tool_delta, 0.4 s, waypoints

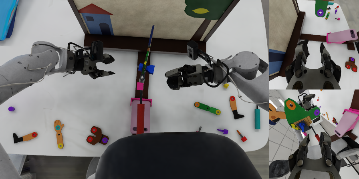R 116 828 180, -97 23 -6, 23 88 -40, 36. L -87 904 239, 89 46 0, 3 -5 -100, 36. Camera 1072, 0 99 17, 100 0 0

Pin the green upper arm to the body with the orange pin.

R506553474462484469501 L385481413522473484499
